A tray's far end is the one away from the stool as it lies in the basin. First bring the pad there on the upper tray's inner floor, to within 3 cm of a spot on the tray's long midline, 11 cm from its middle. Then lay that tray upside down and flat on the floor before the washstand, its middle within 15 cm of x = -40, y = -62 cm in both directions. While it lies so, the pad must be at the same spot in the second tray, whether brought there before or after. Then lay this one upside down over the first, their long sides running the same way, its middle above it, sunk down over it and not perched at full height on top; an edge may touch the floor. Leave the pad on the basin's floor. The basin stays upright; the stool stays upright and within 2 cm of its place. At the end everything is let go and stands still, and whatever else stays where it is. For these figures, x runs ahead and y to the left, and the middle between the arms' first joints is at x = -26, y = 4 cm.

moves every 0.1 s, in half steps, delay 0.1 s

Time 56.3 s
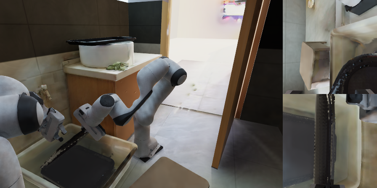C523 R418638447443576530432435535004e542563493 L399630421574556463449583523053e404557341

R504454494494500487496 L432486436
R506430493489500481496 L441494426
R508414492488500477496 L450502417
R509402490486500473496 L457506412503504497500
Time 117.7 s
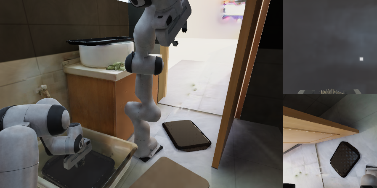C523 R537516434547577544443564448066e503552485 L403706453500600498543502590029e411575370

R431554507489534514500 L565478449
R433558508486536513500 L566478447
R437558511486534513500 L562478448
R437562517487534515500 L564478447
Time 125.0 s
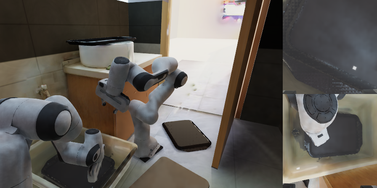C523 R455607452471594517419466548066e552579527 L436697427499600502497498600067e423561351

L491492480495446498500
L493492479495444498500
L497492479495444498500
L499492478497444497505
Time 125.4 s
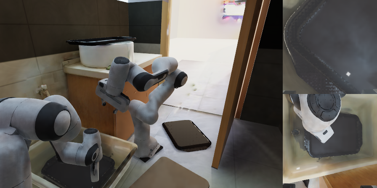C523 R455607452471594517419466548066e552579527 L435697427499600501470498595067e423561350

L499492478497444497505
L499492478496444495506
L499492478496442495500
L499492478496442495500
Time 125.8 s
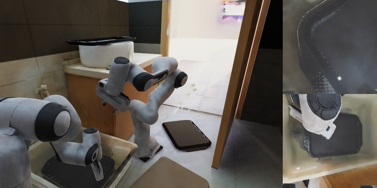C523 R455607452471594517419466548066e552579527 L434696426499600502442498581073e423560349

L499492478497444497500
L501492478497444497500
L500494476497444497500
L500494476496446495506
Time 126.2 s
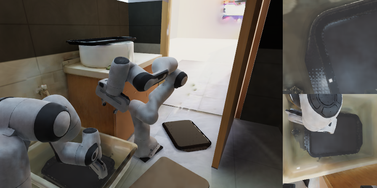C523 R455607452471594518419466548066e552579527 L434695426499600502424498565073e424560348

L499494478496448495506
L500494480496464495500
L501494482497478497500
L501496482495488498500
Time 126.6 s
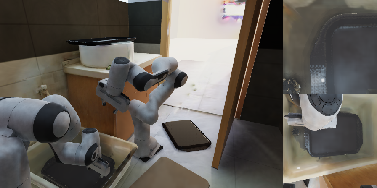C523 R455607452471594518419466548066e552579527 L434695425499600502412498548077e424560347

L501498482495494498500
L501498482495496498500
L501498482497498497500
L502496486
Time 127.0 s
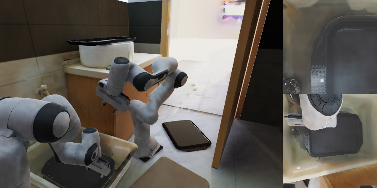C523 R455607452471594518419466548066e552579527 L434695424499600501411499546077e424559346

L501496488
L501498493
hold
hold
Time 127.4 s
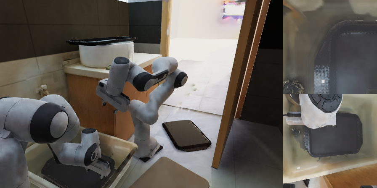C523 R455607452471594518419466548066e552579527 L434694423500600500411500545077e423559345

hold
L499502503
L499502503
L499502503
hold
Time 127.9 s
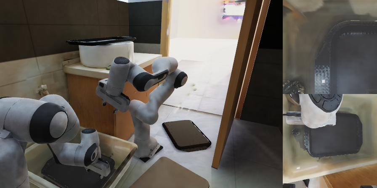C523 R455607452471594518419466548066e552579527 L434694423500600500411500545077e423559345

L499502503
hold
hold
L500530491495500494494
L501552482493500490494
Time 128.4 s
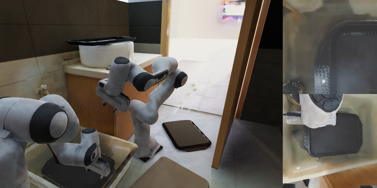C523 R455607452471594518419466548066e552579527 L434695422502600500411502546069e423559346

L501562478492502488492
L501572482494502492494
L499572492496502495489
L498568496498500496500
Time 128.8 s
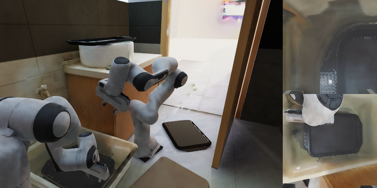C523 R455607452471594518419466548066e552579527 L434701418508600496412509546055e424561349

L500562500
L502554504499500498500
L502544505
L502538510
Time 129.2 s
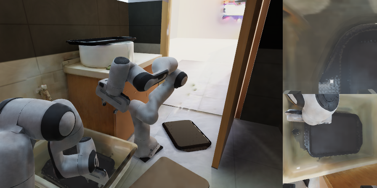C523 R455607452471594518419466548066e552579527 L434707416509599494412511546057e425563353

L502536514
L503538516
L503540516
L505538517
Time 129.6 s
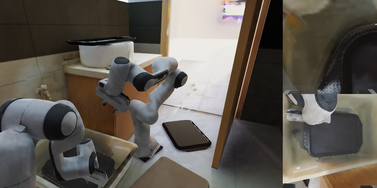C523 R455607452471594518419466548066e552579527 L434709416509599494412511546057e425564355

L505534517
L505528517
L504524518
L504520518
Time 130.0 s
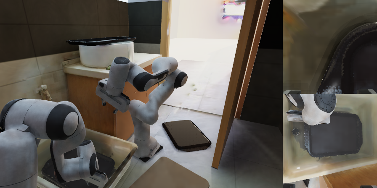C523 R455607452471594518419466548066e552579527 L434710416509599494412511546057e426565357

L504520518
L505520515
L502516510
L502510505
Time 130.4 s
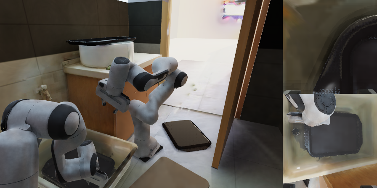C523 R455607452471594518419466548066e552579527 L434713418509599495412510546057e426567359

hold
hold
L499492498
L499492498
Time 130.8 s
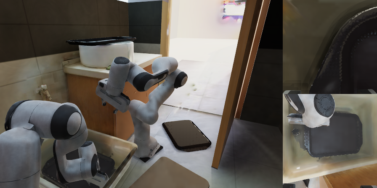C523 R455607452471594518419466548066e552579527 L435714418509599495412510546057e426568361

L499492498
L499492498
L499492498
L499492498
L499492498
L499492498
L498494496502500499494
L498494496500500500494
L499496494500500500489
L499498494500500500489
L499500492500500500489
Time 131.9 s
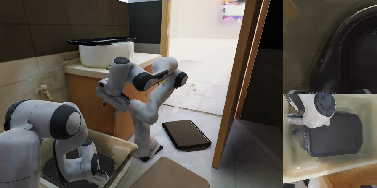C523 R455607452471594518419466548066e552579527 L435713419509599495412510546034e426567360

L499500492500500500489
L499500494500500500494
L499500494500500500489
L500500496500500500494
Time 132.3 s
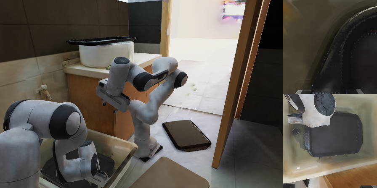C523 R455607452471594518419466548066e552579527 L434713418509599495412510547034e426567360

L501500497499500498494
L502500499499500498494
L502500499499498498504
hold
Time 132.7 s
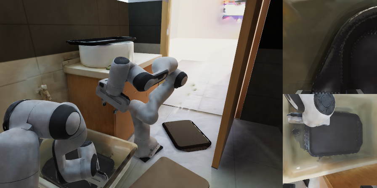C523 R455607452471594518419466548066e552579527 L434713418509599495412510547033e426567360

hold
L503492501497498497500
L504484498496500495500
L504468498494500492500
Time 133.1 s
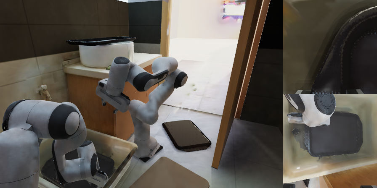C523 R455607452471594518419466548066e552579527 L434712418510599496412511547033e425566359

L505454498492500486500
L505436498487500482500
L506422495486500478500
L505410496484500474500
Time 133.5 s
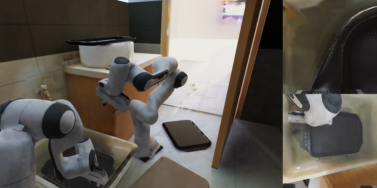C523 R455607452471594518419466548066e552579527 L434705418516598492413518546033e422563354

L502402499483500472500
L501426502487500480500
L495424509486500478500
L489424516486500478500
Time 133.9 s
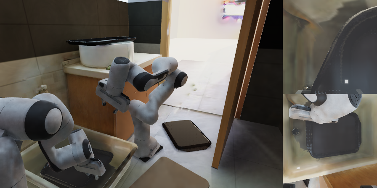C523 R455607452471594518419466548066e552579527 L434693417528595486416531544033e418558345

L490440517487502482500
L482432519487502480500
L477426521485502476500
L479440518488502479500
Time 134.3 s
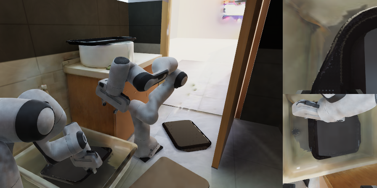C523 R455607452471594518419466548066e552579527 L432683419537591482419541542033e415556340

L474432520488502477500
L470428522486504478500
L474442520487504482500
R477514497503498507500 L469436525487504482500
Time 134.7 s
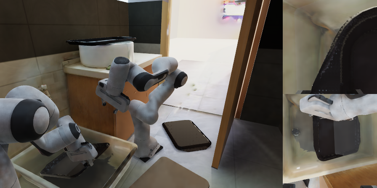C523 R455607452471594518419466548066e552579527 L428673421546586477424552539033e413556338

R454530494508498512500 L466432526487502480500
R454530494507498515500 L471444524490502483500
R437544495511496519500 L465436524489502481500
R427550498514496522500 L461432526487502480500
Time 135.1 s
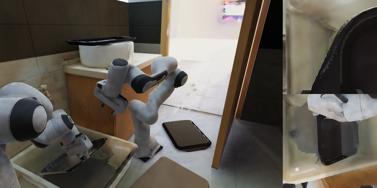C523 R451609450469593519420463548066e551577525 L424664423554580473429560537033e411555337

R439542501512496521500 L467444524488504483500
R435546501512494523500 L458440529487502482500
R430548500513494525500 L452438535487502480500
R444538501512494523500 L458454534488502483500
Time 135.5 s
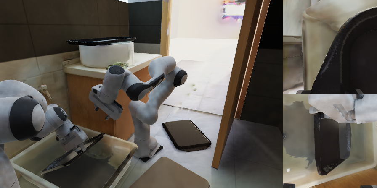C523 R442615450461589523423455545066e550573520 L421653424561573470436568534033e409556338

R438546499512494523500 L448454541486502482500
R431550498514494527500 L442454546485502481500
R420556496515492528500 L439454549482504479500
R415562496517492529500 L435456551482504479500
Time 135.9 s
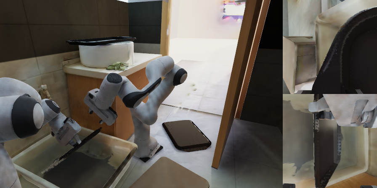C523 R433621449452584527427445542066e547569514 L415643426569565467443576531032e407557340

R417566500514494522500 L439468549484504483500
R426564500509494516500 L447480543487504486500
R442552502507494510500 L457492537490504491500
R452544501506494508494 L469504529491504495500
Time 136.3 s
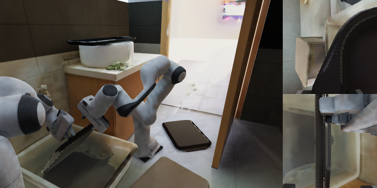C523 R422629449447579530431439539066e543564506 L409636430574557464450582528032e405559345

R461536502503494507494 L477512523493504499500
R468530501503494507500 L480516520494504501500
R472526501503494507500 L482518519494504501500
R477520502503494507500 L481518517494504501500
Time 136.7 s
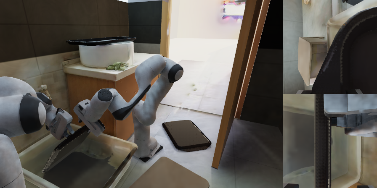C523 R417634450447579531431438539059e538560501 L409635431574556464451583527032e404560348

R480518500503492507500e481490496 L481518517494504501500
R482516499503492507500e481490497 L483520516494502501500
R482516499501492506500 L489522514495502502500
R480516500501492506500 L493522510
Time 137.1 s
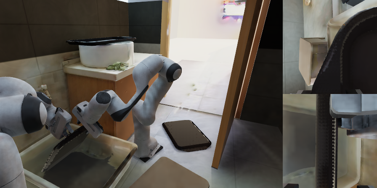C523 R415636450446578532432437538059e535559499 L407635432574555463452583527032e403561349

R480514500500494504500 L495520504
R485510500500494504500 L496518500
R488506499501494506500 L496514500
R490502498501492506500 L496512500
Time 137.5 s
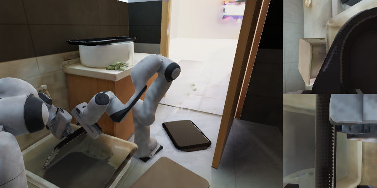C523 R414638450446578531432438538059e533558498 L407637433574555461452584527032e403562351

R492500497501492506500 L496508500
R493500499502492505500 L496504500
R496502500502494504500 L497500497
R500504500 L497496497
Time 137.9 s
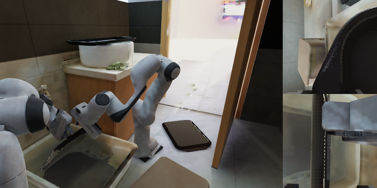C523 R413637450444577531432436536059e533558498 L407638433574555461452584526032e403562352

R503504501 L497496497
R504504500 L497494497
R505504502 L497494497
R504502500 L498494496
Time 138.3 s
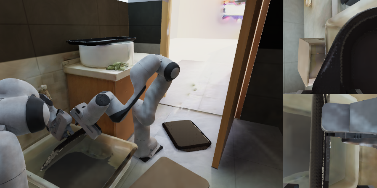C523 R412638450443577530432436536059e532558498 L407638433574555461452584526032e403562353

R504500500 L498494496
L500494496
L500494496
L500494496
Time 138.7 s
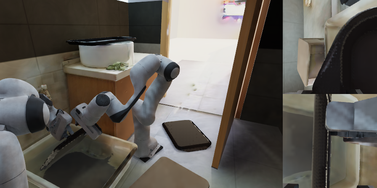C523 R413638450443577530432436535059e532558498 L406639434574555461451583526032e403562353

L500494496
R497502503500500500480 L503492497
R494506507500500500480 L503492497
R494508505500500500491 L503492497
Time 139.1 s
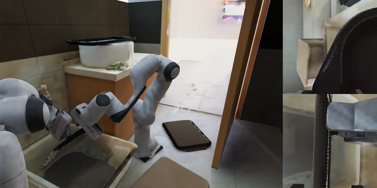C523 R413638450443577530432436535028e532558498 L406639433573556461451583526032e403562352

R494508505500500500471 L503492497
R495506502500500500461 L503494497
R494504501500500500474 L503496497
R494502501 L505498496
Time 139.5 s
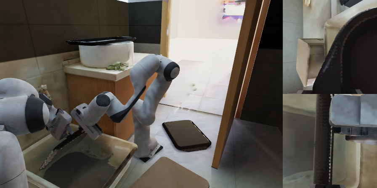C523 R412639450443577530432436536003e532558498 L406638433573556461450583526032e403562352

R496504500 L504498498
R496504500 L504498498
R496504500 L504498498
R496504500 L504498498
R496504500 L504498498
R496504502 L505498498
R496504502 L505498498
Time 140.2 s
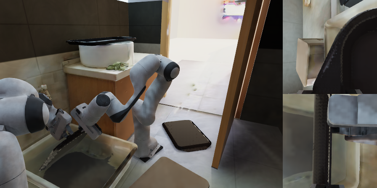C523 R412639450443576530432436536003e532558498 L406638433573556461450583526032e403562352

R498504501 L505498498
R498504501 L505498498
R498504501 L506498499
R499504503 L506498499501500497504
R499504503 L506498499
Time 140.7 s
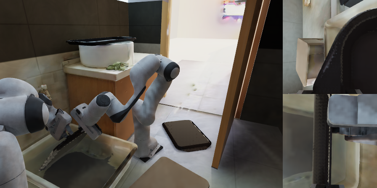C523 R412639450443576530432435536003e532558498 L406638433573556462450583526031e403562352

R499504503 L504498500
R499504503 L504498500
R497504503 L504498500
R497504503 L504498500
R497504503 L504496500499502498524
R497504503 L504496500499502498524
R497504503 L503498501499500498518
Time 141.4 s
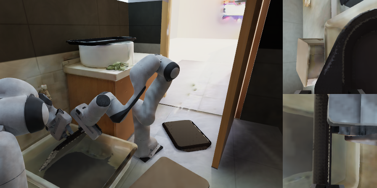C523 R412640450443577530432436535003e532558498 L407637432573556460451583526056e403562351

R498498501 L494506505
L494506505
L495502504
R501496502 L495502504
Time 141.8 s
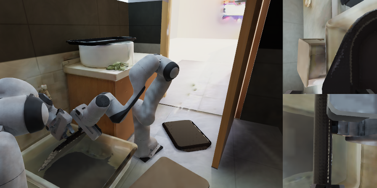C523 R412640450443577530432436535003e531557497 L407637432573556461451583526054e403562351

R501494502 L495502504
R501494502 L495502504
R501494502 L470488500
R501494502 L445476494
R501494502 L423468480
R500494500 L408468466
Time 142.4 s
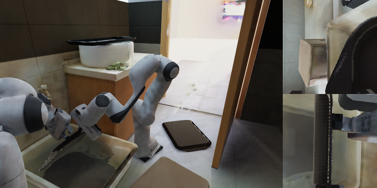C523 R412640451443577530432436535003e531557497 L403634431575554461452584524054e402561350

R502494499 L405474455
R504480498498502496497 L410482440502504505500
R504466498497502493497 L412486430503508507500
R505452498493500490497 L418490423504508509500
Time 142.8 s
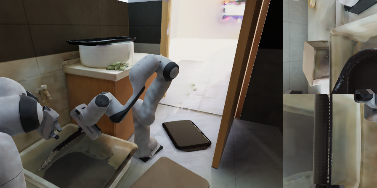C523 R411639451444577530432436536003e531557498 L392630425577552463453585523054e400561347

R510432493488500483497 L426498412504508509500
R515416489487498480497 L436506401501506508500
R518402487486498478497 L445512395501506506500
R522392486483496477497 L461520397501506506500
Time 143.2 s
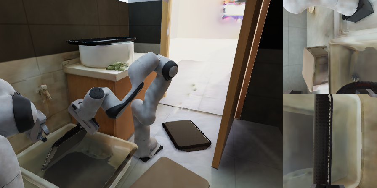C523 R410631452452583528427444539003e530557501 L382628415576553463452585524054e399559342

R522386486482496475497 L471524401502506505500
R522384486481496478497 L481528408503508507500
R537384484484484483497e515516559 L487526431503508507500
R552388484488472488497e526526569 L489522455504506509500
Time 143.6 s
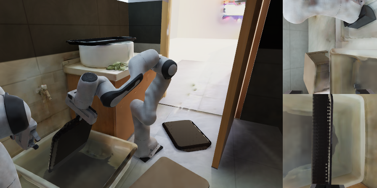C523 R412618452464590523420457542003e531558507 L380629403577552462454586523054e400556336

R562402481488466492497 L486520473503506512500
R575404482489462494497 L484518483503506512500
R581404486489458494497 L483518486503506512500
R578408487489460496497 L483518486503506512500
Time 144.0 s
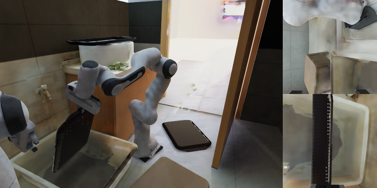C523 R418607451466593516412463529003e532561514 L380630402577552463453585524054e400556334

R577404490489458494497 L486514489502506510500
R577400490489458494497 L493508490502504505500
R574404489490460491497 L498504495
R573400487489460490497
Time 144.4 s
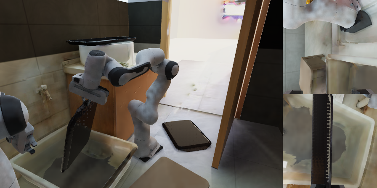C523 R427596451468594509407467514003e535564521 L379631400574555462451583526054e400555333

R573398487490460487497
R569400489490460487497
R569396489492460486497
R569394489491460484497
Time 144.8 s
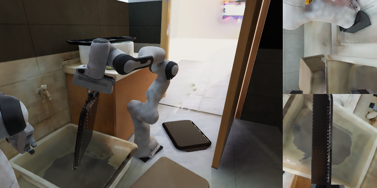C523 R436583451474597503403475496003e534566526 L379631400574556462451583526054e401555333

R568394490493460484497e464498531
R568392490492460482497e456492524
R565392489494460481497
R562394486495462478497
